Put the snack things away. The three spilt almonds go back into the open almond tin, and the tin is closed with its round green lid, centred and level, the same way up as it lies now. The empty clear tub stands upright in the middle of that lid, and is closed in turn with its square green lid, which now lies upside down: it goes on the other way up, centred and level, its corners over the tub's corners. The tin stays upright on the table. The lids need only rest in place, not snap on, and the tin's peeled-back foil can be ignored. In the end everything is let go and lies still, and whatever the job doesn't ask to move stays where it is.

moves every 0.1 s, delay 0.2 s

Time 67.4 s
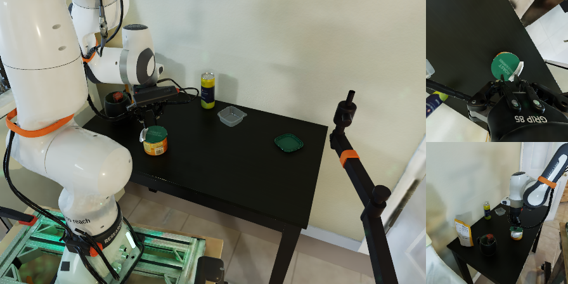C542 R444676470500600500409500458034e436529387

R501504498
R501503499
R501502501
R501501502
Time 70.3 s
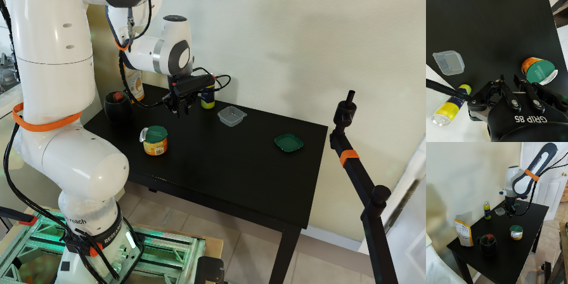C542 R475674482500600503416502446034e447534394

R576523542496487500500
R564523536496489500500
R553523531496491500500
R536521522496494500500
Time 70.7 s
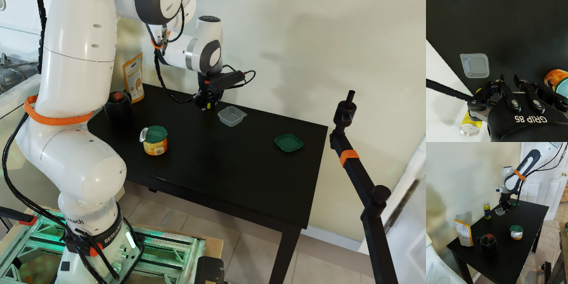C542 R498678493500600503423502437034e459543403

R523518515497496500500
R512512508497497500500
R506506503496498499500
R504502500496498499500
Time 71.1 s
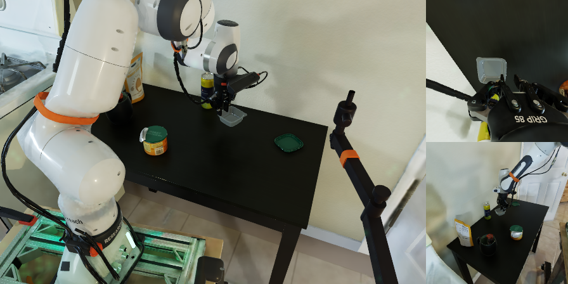C542 R509684499499600503426502433034e466552408

R502500498496498499500
R502500498496499499500
R501501497496499499500
R501501498497499499500
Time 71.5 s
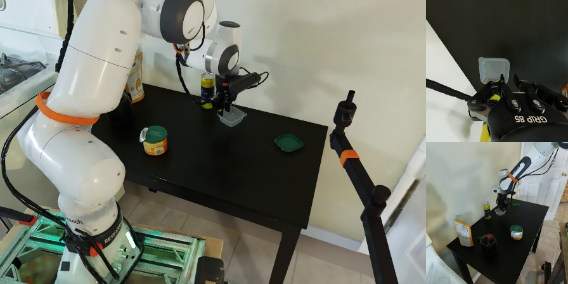C542 R510684500499600503426501432034e467553409

hold
hold
hold
hold
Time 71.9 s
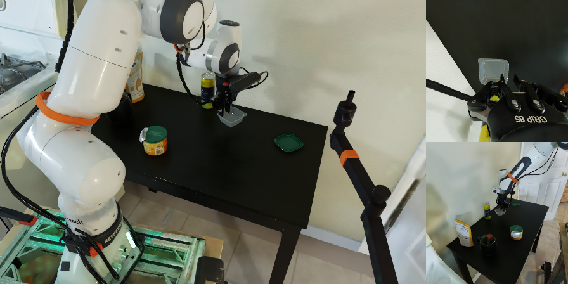C542 R510685499500600500428500431034e467554410

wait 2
R500506500
R500513500
R500518500
R501521501
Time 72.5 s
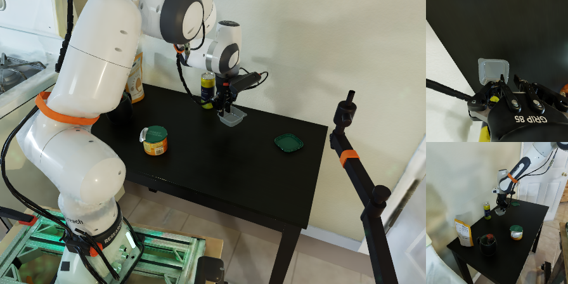C542 R511685499500600500428500431034e467554411

R501518503
R502514505
R502508506
R502504506
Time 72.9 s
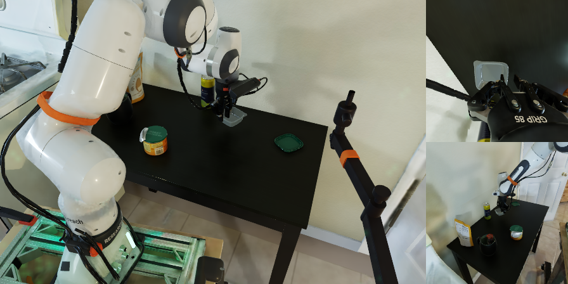C542 R510690498499600498428498431034e468557412

R502501505
R501500505
R501501503
hold
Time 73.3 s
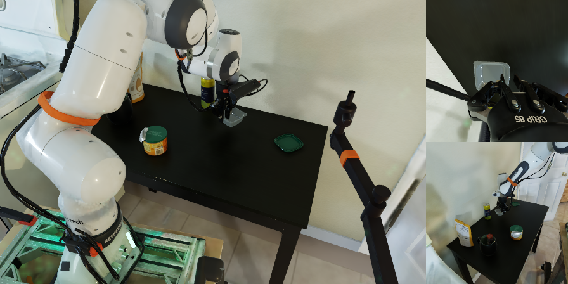C542 R511692499499600498427498431034e469558413

hold
hold
R499500498
R499499498
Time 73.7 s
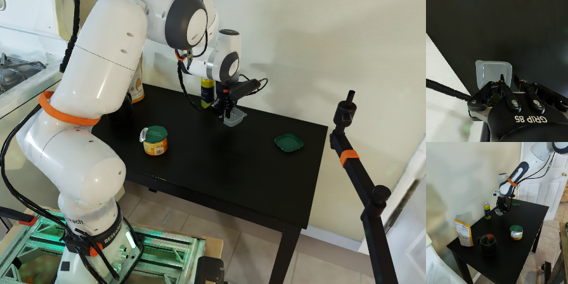C542 R511692500500600500427500432034e469558413

R499499498
R499499498
R499499498
R499499498
R499499499
R499498499
R500498499
R500498499
R500498499
R500498499
R500498499
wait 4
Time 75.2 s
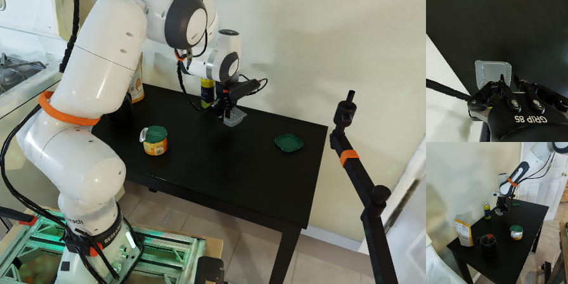C542 R511692499500600500427500431034e468558413

hold
R500500500499499500466
R500500500500499500466
R500500500500499500470
R500500500500499500480
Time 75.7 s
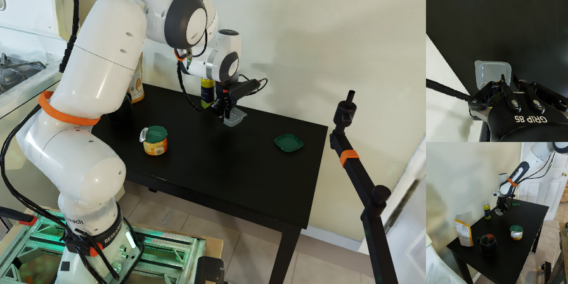C542 R511692499500600500427500431026e468557413

R500500500500499500489
R500500500500500500493
R499500500500500500493
R499500500500500500493
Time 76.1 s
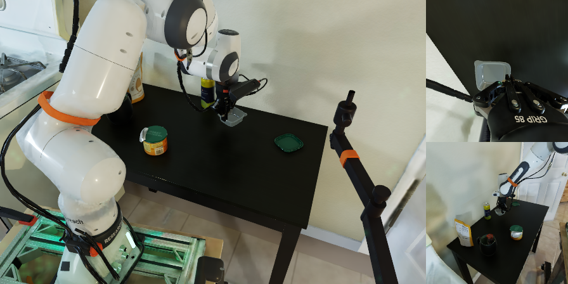C542 R511692499500600500427500431007e468557412

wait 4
R499494500
R499488500
R490479496500502500493
R481471492499504501493
R461467483499513501493
R445465475499521501493
R429465466499529502493
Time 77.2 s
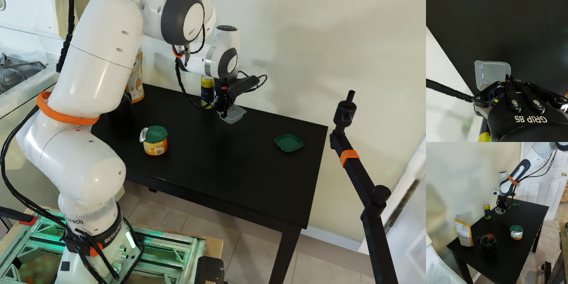C542 R509687499501600501426501433007e466554410

R419466461500534502493
R416468458501536501493
R416470456501538500493
R417472456502538500493
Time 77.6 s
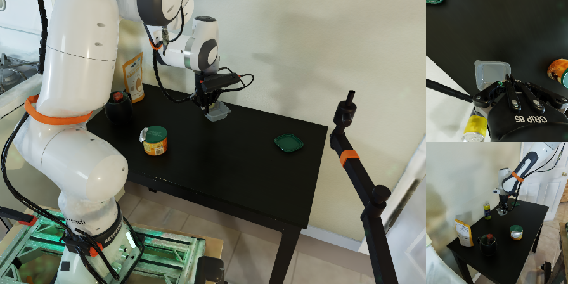C542 R489679492500600498411499454007e455543404

R419474457502539500493
R422477459502538500493
R425479461502537500493
R435484468502531500493
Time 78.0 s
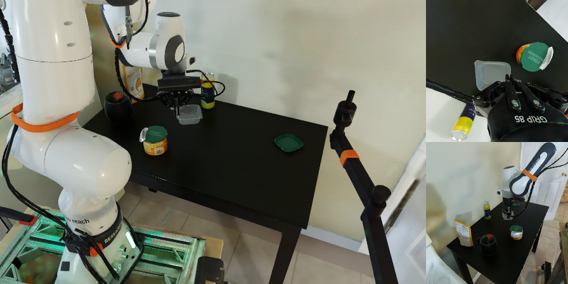C542 R464672481500600498401500489007e442533393

R445488474503527500493
R459495482503519500493
R470501488503514501493
R482506496502508501493
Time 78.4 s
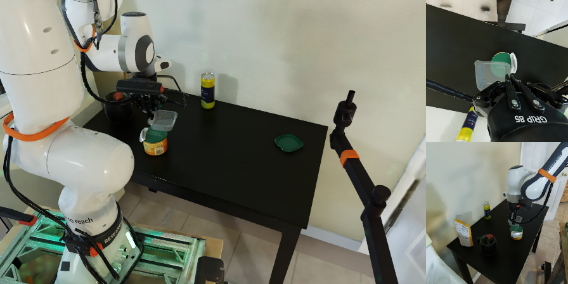C542 R444669470501600498402502519007e433528383

R490509501502505502493
R495508506501503502493
R497508508501503501493
R497507510
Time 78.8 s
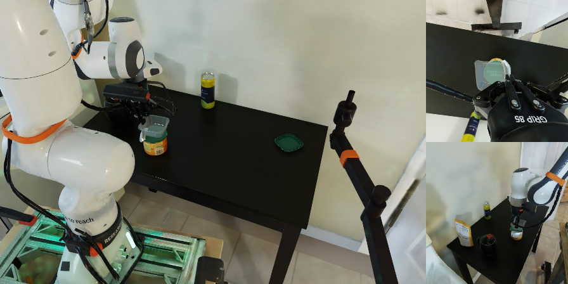C542 R438671466501600498403502526007e431527380

R497506510
R498504510
R498502510
R499501511
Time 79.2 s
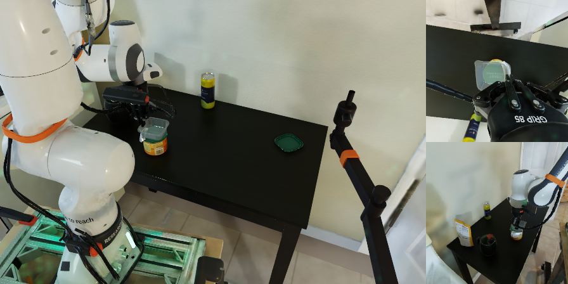C542 R438673466501600498404501528007e432527382

R499500511
R499500511
R499500510
R499500508
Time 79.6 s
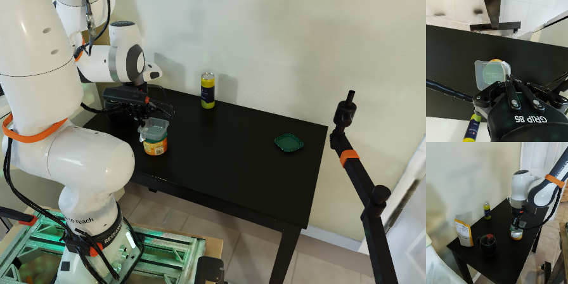C542 R438673466501600499404501528007e432528382

R499500507
R499500504
hold
hold
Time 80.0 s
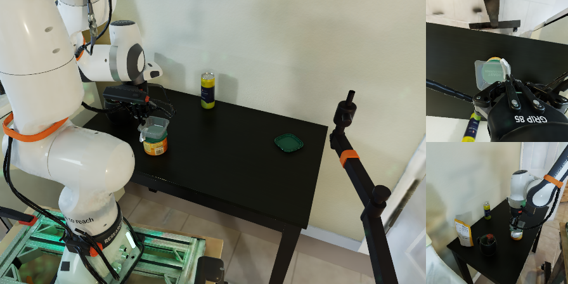C542 R438673468501600500404501529007e432528383

hold
R501499498
R501499498
R501499498
R501499498
R501499498
R501499498
R500499498
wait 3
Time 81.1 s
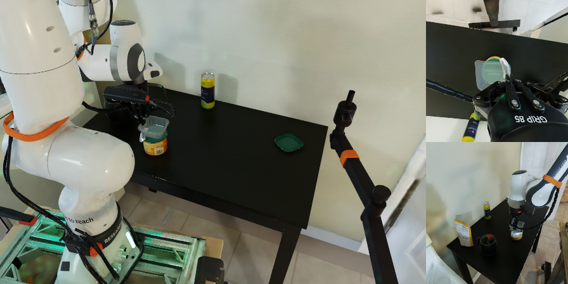C542 R438674469500600499404501529007e432528384

R501499498
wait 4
R500499499
R500499498
R500500497
R499501497
R499501497
R499501498
hold
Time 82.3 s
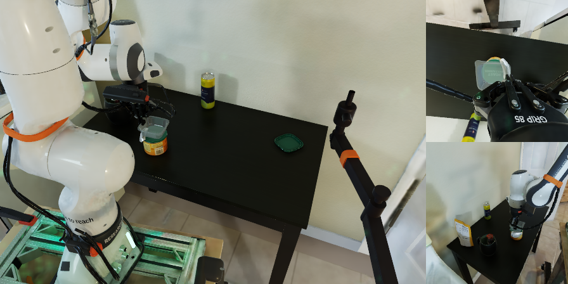C542 R438673468501600499404501529007e432528383

hold
hold
R499500500501499501519
R499500500501499501519
R499500501501499501518
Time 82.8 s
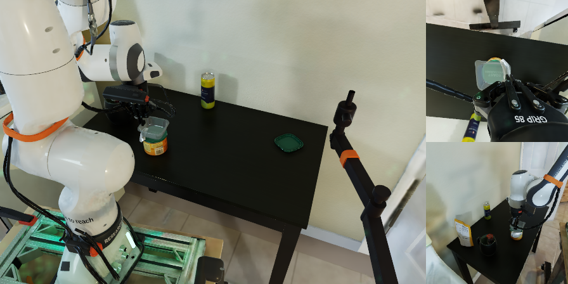C542 R438673468501600499404501529007e432528383

R499500501501499501509
hold
R499501502
R499501502
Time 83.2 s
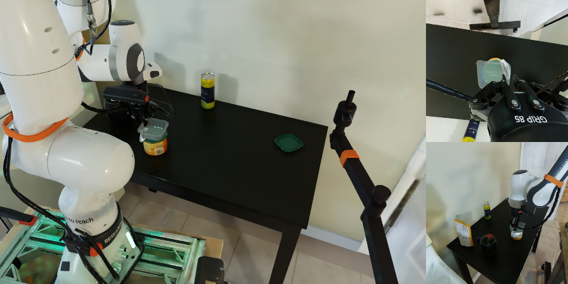C542 R438673468501600499404501528026e432528383

hold
hold
hold
hold
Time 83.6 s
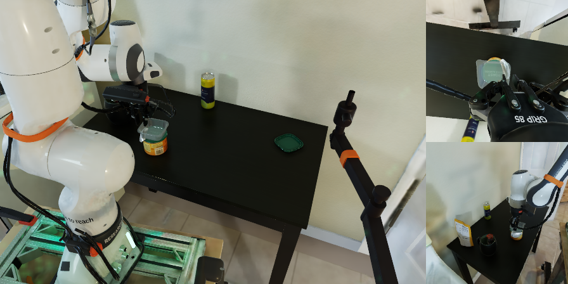C542 R437673468500600500404500528026e432528383

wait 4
R500494500
R500488500
R509483501
R518478501500501499500
R540482502501505498507
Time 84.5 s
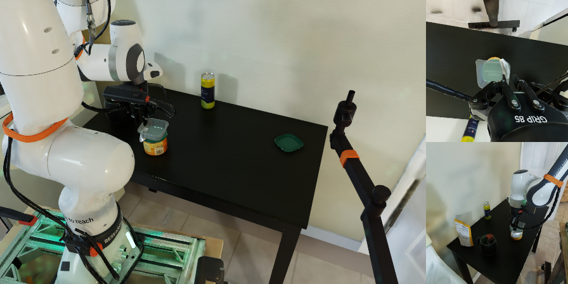C542 R437672468500600501404499528026e432528382

R559486503503509498507
R579495504505513497500
R590501506508516496500
R595507509509517495500
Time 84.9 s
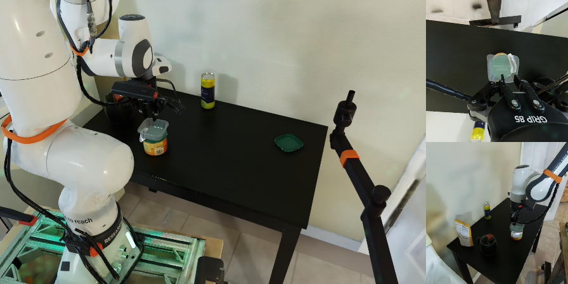C542 R448668469501600504406499533033e433527379

R595513509509516494500
R594518511508516494500
R594520514508517494500
R595522516507518494500
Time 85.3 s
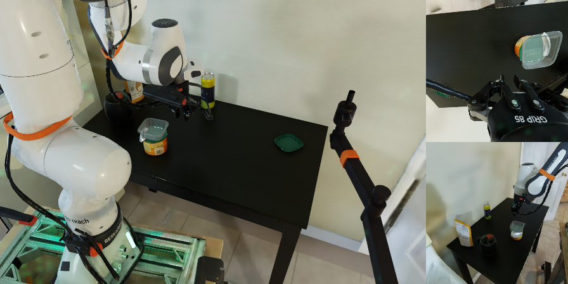C542 R476669470507599514413499550033e439528381

R596524518507519493500
R596526519507519493500
R596528519507519493500
R596529519507519492500
